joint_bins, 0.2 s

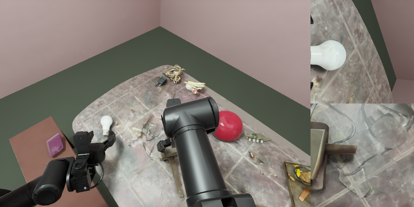R joints -89 -7 88 -61 -71 76 19, 532 12 73, 5 16 -99, 86 -51 -4, 96. L joints 25 6 -19 -137 24 24 80, 346 284 62, 53 68 -50, 79 -62 -1, 76. Camera 268 -158 758, 42 46 -78, 74 -67 0

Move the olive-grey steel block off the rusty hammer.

123 129 144 130 112 117 125 217 128 128 128 128 128 128 128 179
